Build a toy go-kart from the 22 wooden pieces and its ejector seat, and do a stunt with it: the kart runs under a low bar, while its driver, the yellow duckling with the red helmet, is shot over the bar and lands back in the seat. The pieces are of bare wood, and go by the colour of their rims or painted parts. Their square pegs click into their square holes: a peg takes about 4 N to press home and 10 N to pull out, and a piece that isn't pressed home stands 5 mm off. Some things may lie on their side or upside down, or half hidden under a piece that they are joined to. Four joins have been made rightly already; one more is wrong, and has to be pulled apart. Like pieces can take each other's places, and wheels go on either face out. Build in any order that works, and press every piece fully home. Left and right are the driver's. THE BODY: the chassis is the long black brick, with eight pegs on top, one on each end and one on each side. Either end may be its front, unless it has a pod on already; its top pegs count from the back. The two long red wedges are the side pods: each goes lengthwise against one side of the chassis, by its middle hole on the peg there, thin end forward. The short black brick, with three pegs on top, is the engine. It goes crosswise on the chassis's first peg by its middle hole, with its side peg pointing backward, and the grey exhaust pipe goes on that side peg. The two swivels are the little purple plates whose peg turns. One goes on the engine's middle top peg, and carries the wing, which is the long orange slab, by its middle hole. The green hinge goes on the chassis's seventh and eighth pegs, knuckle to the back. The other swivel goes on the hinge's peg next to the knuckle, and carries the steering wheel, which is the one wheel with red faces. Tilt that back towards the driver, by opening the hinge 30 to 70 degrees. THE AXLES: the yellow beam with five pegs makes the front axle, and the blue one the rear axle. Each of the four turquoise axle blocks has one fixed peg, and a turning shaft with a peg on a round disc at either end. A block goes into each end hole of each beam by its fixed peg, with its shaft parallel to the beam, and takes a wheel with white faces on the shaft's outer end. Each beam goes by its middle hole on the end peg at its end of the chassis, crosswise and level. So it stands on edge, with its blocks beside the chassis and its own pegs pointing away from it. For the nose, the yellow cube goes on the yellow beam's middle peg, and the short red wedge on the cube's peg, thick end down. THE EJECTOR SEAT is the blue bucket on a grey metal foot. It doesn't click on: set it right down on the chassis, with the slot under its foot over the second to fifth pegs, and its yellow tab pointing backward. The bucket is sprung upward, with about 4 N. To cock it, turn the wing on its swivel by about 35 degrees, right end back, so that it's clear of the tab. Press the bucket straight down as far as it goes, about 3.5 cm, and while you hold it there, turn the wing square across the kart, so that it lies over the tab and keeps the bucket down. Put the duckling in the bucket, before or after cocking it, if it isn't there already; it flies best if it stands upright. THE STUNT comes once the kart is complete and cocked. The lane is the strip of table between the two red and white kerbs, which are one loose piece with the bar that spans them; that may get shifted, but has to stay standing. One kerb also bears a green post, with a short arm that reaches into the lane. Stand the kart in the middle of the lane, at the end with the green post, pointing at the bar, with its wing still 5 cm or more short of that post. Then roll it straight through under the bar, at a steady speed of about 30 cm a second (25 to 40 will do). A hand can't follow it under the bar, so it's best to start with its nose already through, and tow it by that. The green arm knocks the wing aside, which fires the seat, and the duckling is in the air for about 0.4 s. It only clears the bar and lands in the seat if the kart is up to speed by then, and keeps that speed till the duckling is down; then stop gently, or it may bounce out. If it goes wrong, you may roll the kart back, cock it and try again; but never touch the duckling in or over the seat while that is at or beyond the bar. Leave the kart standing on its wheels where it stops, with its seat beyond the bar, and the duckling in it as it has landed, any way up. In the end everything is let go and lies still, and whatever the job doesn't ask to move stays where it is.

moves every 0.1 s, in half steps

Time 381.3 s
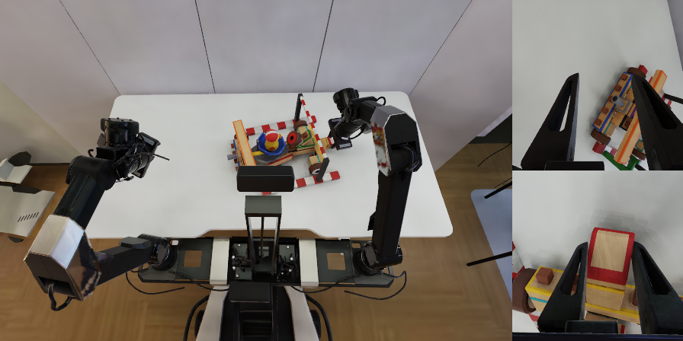C562 R566708390488597522521524405034 L426662354506574567549440563041

R656500535503506483500
R661500535504508481500
R662500534502510480500
R661500531503510479500
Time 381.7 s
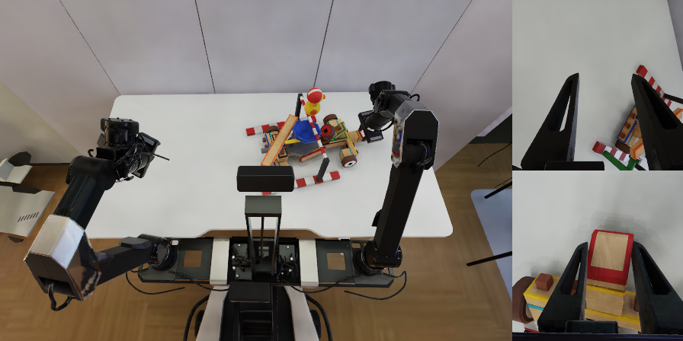C562 R595708397501597525522524405034 L426662354506574567549440563041

R659500530504510477500
R659502527503510476500
R659502527504510474500
R637502521503510479500
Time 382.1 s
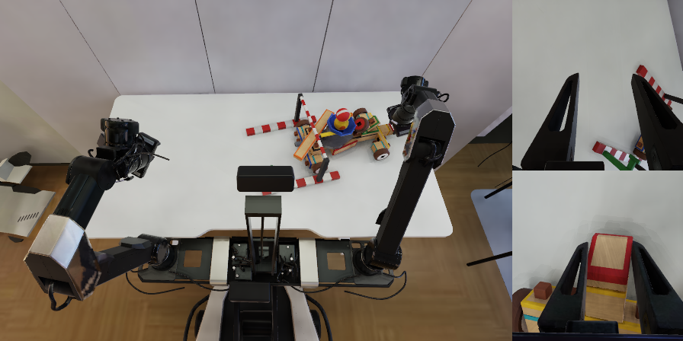C562 R624707403519594529521525405034 L426662354506574567549440563041

R610504515503508483500
R574504509501506487500
R551504505499504490500
R531506500
